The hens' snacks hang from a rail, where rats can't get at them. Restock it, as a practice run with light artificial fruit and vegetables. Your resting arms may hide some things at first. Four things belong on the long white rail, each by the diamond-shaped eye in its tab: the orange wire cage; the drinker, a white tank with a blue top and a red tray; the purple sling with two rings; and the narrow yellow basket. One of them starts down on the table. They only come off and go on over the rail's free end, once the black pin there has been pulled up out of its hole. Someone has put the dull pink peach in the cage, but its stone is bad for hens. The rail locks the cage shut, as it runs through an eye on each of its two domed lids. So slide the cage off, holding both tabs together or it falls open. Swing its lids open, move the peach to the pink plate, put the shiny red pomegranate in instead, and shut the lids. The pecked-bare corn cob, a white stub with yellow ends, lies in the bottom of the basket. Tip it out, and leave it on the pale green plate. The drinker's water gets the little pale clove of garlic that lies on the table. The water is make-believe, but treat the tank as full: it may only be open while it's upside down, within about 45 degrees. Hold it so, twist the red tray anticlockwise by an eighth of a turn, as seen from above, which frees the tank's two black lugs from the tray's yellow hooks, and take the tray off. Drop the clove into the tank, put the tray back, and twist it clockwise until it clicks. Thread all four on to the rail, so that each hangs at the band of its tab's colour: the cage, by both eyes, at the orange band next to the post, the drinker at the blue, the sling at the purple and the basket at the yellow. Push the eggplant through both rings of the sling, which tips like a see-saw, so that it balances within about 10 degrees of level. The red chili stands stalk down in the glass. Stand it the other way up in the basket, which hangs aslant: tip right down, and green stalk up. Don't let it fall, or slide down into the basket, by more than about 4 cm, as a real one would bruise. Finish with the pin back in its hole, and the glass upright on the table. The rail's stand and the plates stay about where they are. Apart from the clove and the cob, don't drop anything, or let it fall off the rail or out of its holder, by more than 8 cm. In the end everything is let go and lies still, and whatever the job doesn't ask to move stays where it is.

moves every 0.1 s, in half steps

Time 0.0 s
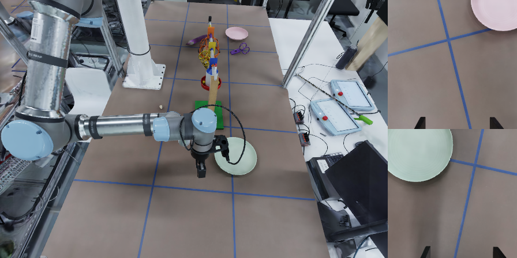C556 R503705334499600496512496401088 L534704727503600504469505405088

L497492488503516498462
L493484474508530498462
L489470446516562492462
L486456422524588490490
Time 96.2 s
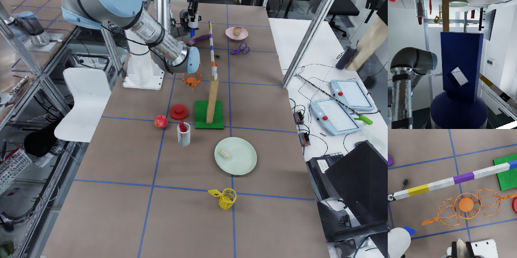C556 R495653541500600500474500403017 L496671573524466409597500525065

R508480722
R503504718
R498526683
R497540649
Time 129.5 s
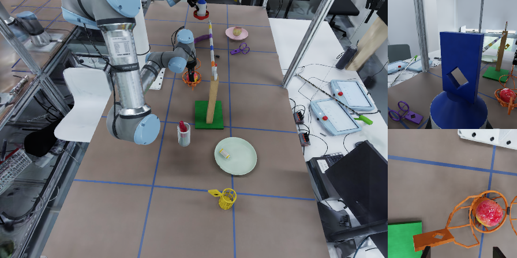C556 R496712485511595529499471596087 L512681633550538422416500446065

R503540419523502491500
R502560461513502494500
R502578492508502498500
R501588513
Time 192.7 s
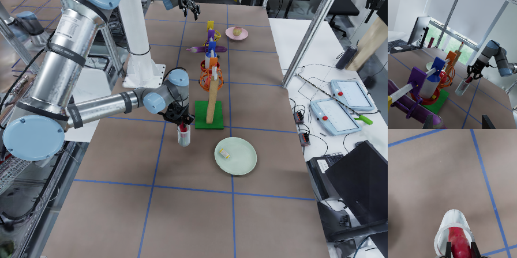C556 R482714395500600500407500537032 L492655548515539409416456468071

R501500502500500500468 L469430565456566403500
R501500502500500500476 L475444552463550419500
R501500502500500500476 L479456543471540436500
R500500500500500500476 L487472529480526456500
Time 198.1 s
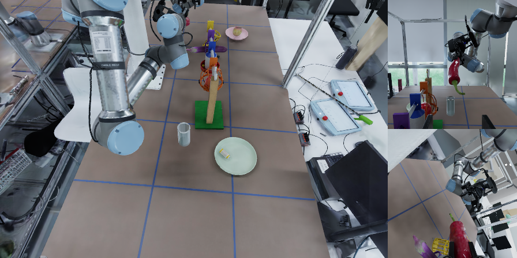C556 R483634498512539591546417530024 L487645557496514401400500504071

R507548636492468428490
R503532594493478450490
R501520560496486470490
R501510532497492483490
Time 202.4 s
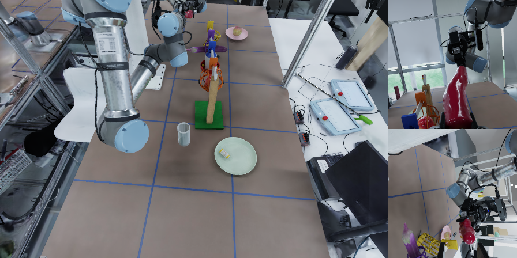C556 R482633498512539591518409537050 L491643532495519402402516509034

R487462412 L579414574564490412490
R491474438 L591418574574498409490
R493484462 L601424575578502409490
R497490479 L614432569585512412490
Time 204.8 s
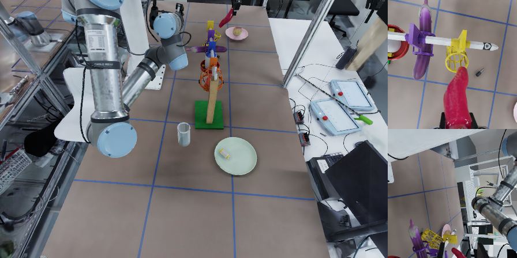C556 R480629489512539591518409537050 L553649551500600506490494599034

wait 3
L496512500493500497490
L491522501485500495490
L484536500482500494490
L480544502480500494490
L475550501485500495490
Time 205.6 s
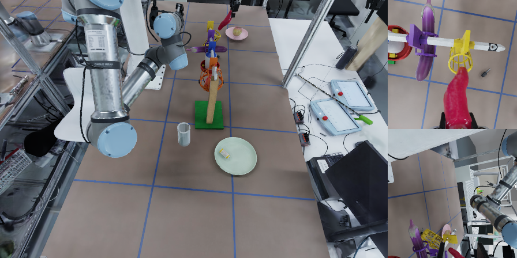C556 R480629489512539591518409537050 L551653551502600500489500599034

L473552502491500496490
L469556502
L465560505
L462566507
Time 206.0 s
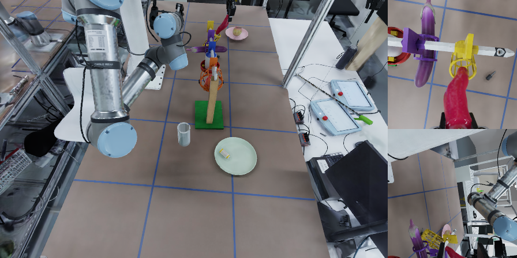C556 R480629489512539591518409537050 L548659551503600497489503599033

L459570509
L457574510
L455576511
L457572510
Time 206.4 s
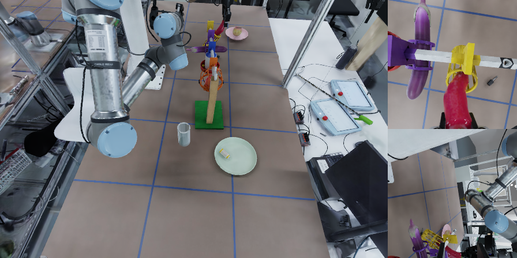C556 R480629489512539591518409537050 L543668552503600497489503599033

L461568509
L467558508
L471550506
L477542505
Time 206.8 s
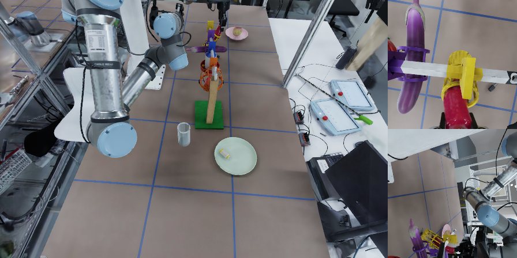C556 R480629489512539591518409537050 L539674552503600497489503599033

L479536503
L486526504
L490516503
L495510503500500500517
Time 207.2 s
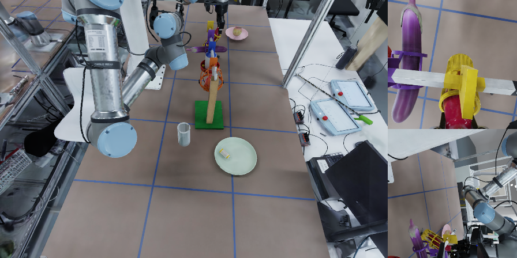C556 R480629489512539591518409537050 L536678553503600497489503599033

L499504503500500500517
L499502503500500500517
L501502502500500500517
L501500502500500500513
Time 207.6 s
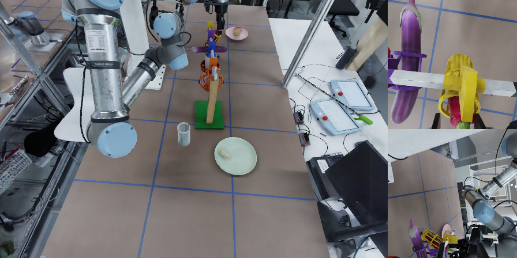C556 R480629489512539591518409537050 L536679553503600497489503599050

hold
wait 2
L499472503
L499444503
L505410527500500500495
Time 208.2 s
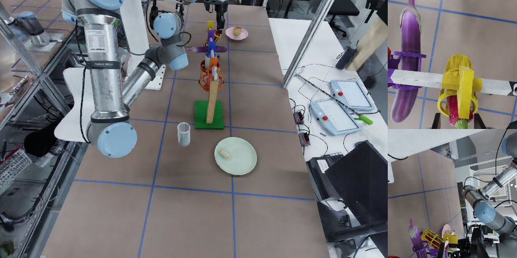C556 R480629489512539591518409537050 L536677553503600497489503599050

L509382550499500498495
L525394604499500498495
L540414651
L548462684
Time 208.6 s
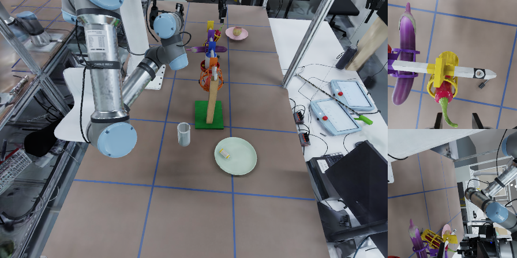C556 R480629489512539591518409537050 L539664564504600497490504599045

L552504707
L540572679500512500500
L531628647500526500500
L514678601502552499500
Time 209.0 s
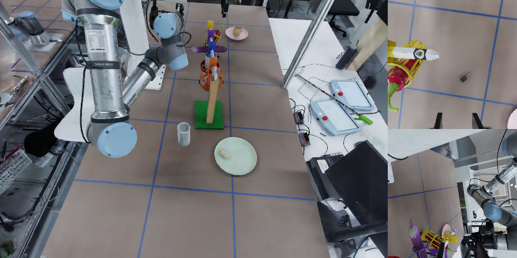C556 R480629489512539591518409537050 L544668584504600497492504600045

L505708567503576498500
L495730543503594498500
L490740527505604497500
L488736519504606495500
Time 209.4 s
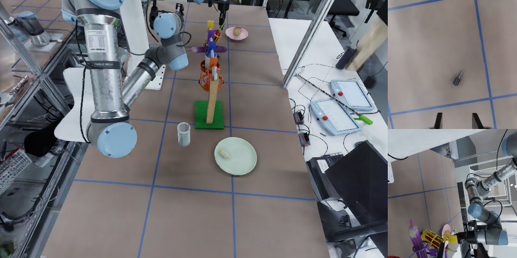C556 R480629489512539591518409537050 L545693591504600496524503597045

L488730514504604495500
L488694512502588496500
L490660511503574498500
L492608507502550499500
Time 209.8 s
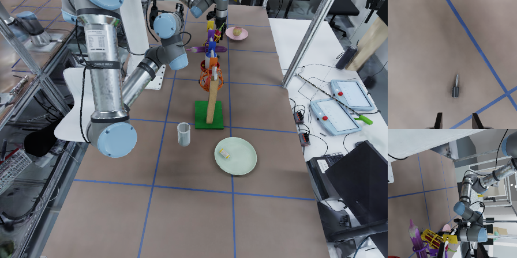C556 R480629489512539591518409537050 L543721593504600496563500577045

L494568506502530499500
L497538502500516500500
L498520501500508500500
L498510501
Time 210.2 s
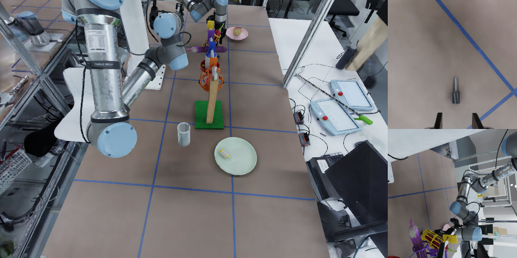C556 R480629489512539591518409537050 L543727594504600496570500571045

L500506500
hold
hold
hold
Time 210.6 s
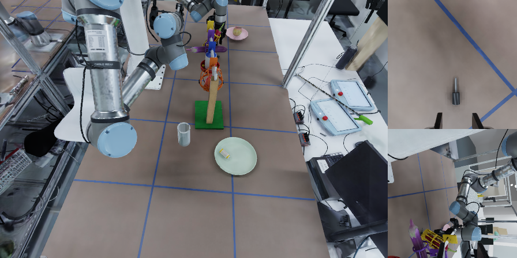C556 R480629489512539591518409537050 L543727594504600496571500570045

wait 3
L502518499
L503540498
L505576497
L507606496
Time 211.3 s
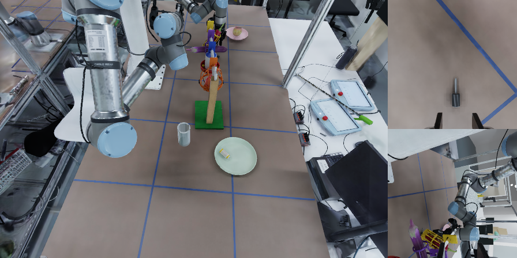C556 R480629489512539591518409537050 L543732593504600496571500570045

L507614496
L505614497
L503596498
L502578499
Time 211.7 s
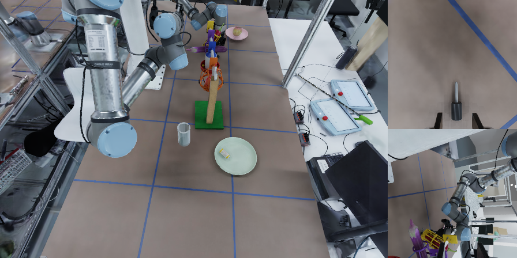C556 R480629489512539591518409537050 L544745593504600496571500571045

L502560499
L502548499
L502532499500502500460
L500520500500502500460
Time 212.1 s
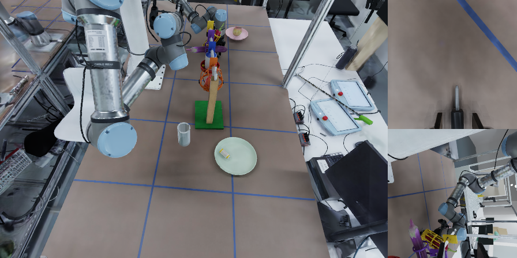C556 R480629489512539591518409537050 L544751593504600496571500570045

L500512500500502500460
L500506500
L500504500500500500468
L500502500500500500482
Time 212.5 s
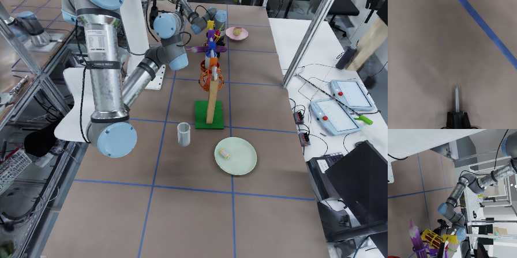C556 R480629489512539591518409537050 L544752593504600496571500570018

L500502500500500500482
L500502500500500500482
L498474501
L498448501
L494396501496504493490
L492352502493510485490
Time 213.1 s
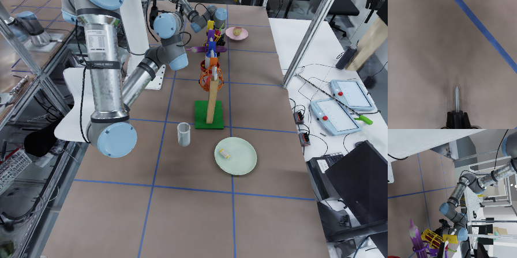C556 R480629489512539591518409537050 L544747593504600496572500570018

L488318503482520466490
L485294502472528449490
L478282499459530436490
L472274496448532426490
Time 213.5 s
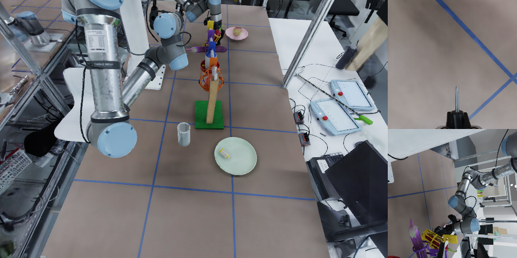C556 R480629489512539591518409537050 L542724593521596484578493562018

L459270490440526424490
L444270485433522424490
L429272480426514428490
L418276477421508431490
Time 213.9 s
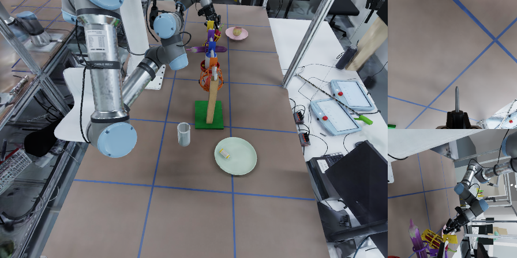C556 R480629489512539591518409537050 L538701591544581461580484557018

L408278476413500438490
L403280474409496443490
L401282468404488453490
L404284465401484459490
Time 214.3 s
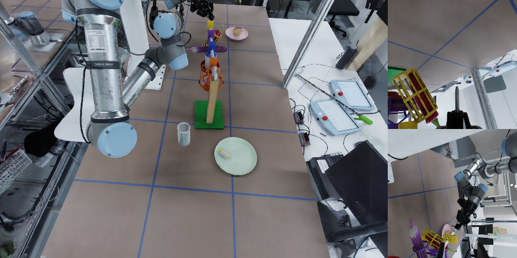C556 R480629489512539591518409537050 L525672586563543435576485563018

L436328429418484472490
L468372393436486483490
L496424388460490492490
L513460390476494496490
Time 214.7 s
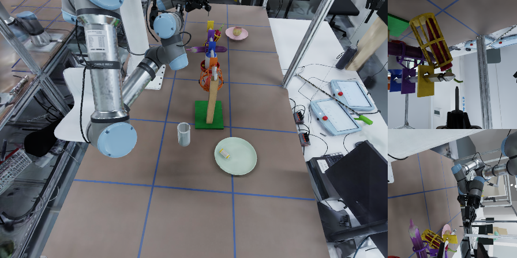C556 R480629489512539591518409537050 L520655577569518430572497570018

L515484421489496497490
L511494449
L507498473
L503500486
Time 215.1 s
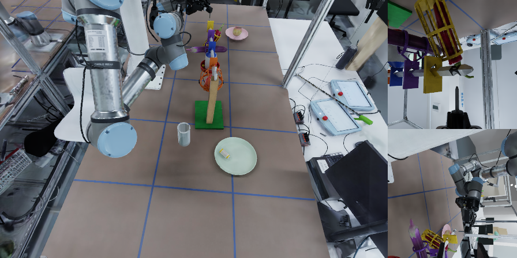C556 R480629489512539591518409537050 L521653568570514430570500571018

L501500495
hold
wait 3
L501510502
L504520502
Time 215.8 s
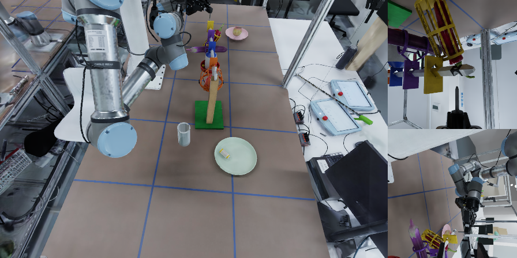C556 R480629489512539591518409537050 L522653567570514430570500571018

L504528502
L503532501
L503532501
L500534500
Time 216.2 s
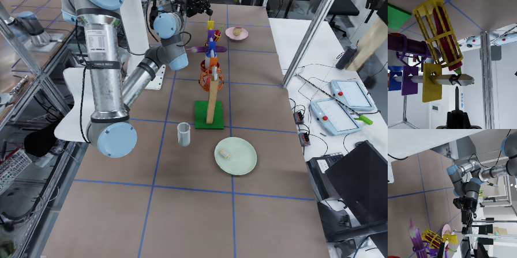C556 R480629489512539591518409537050 L522657567570514430570500571018

L500538500
L500542500
L500542500
L500542500
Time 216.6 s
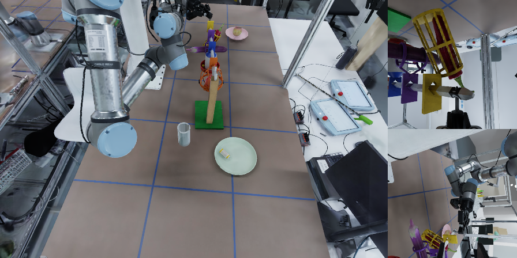C556 R480629489512539591518409537050 L522662567570514430570500571018

L500530500
L500520500
L500510500
L500504500
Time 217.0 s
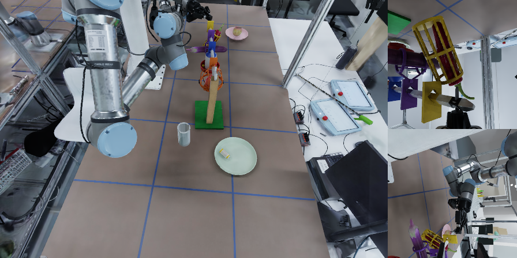C556 R480629489512539591518409537050 L522665567570514430570500571018

hold
hold
hold
hold
L500500500501502502528
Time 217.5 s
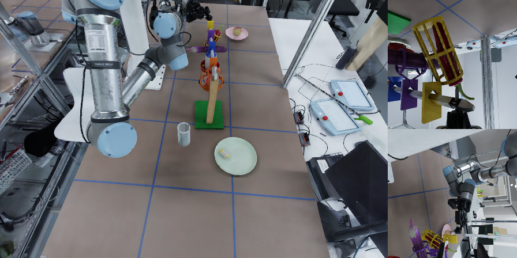C556 R480629489512539591518409537050 L522665567570514430570500571018

L500500500501502502528
L500500500501502502528
L501498502500500500528
L486496515500500500519
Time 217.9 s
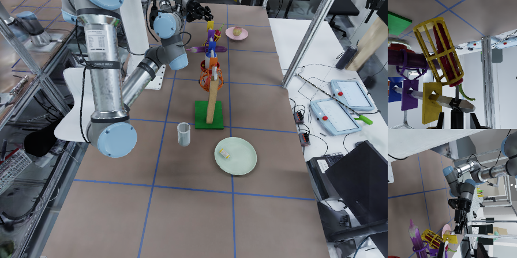C556 R480629489512539591518409537050 L522665567570515430571500571043

L471492529500500500505
L449488552
L431486567
L419484579
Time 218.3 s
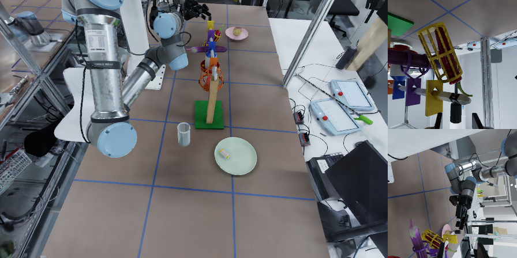C556 R480629489512539591518409537050 L517664573570515430571500570045

L413482585
L423484577
L434486568
L453490547
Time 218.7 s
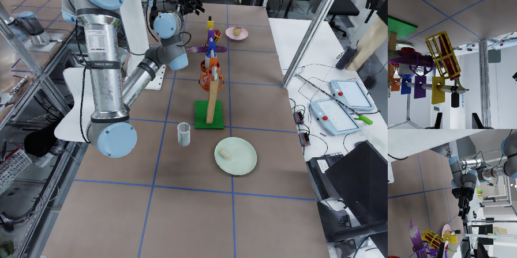C556 R480629489512539591518409537050 L507662582570515430571500570045

L471494529
L484496516
L492498510
L496500505
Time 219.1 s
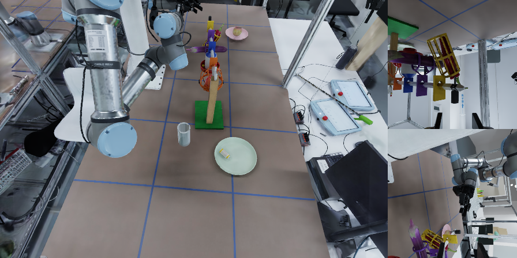C556 R480629489512539591518409537050 L505661585570515430571500570045

hold
hold
hold
hold
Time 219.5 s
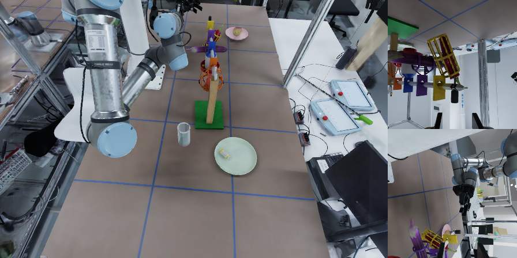C556 R480629489512539591518409537050 L504661585570515430571500570045

hold
hold
hold
hold
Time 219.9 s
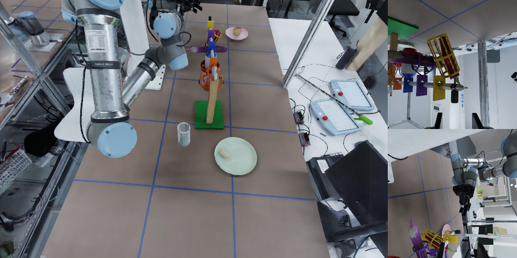C556 R480629489512539591518409537050 L504661585570514430571500571045

hold
hold
hold
hold
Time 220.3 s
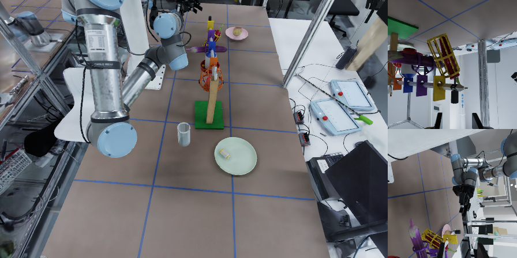C556 R480629489512539591518409537050 L505662585570515430571500570045

hold
hold
hold
hold
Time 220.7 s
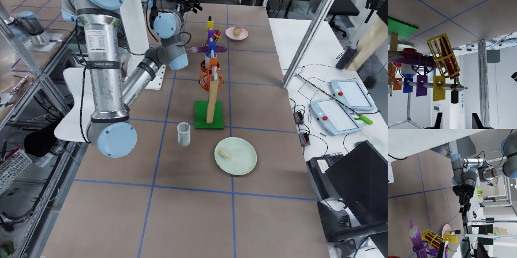C556 R480629489512539591518409537050 L505662585570515430571500570045

done
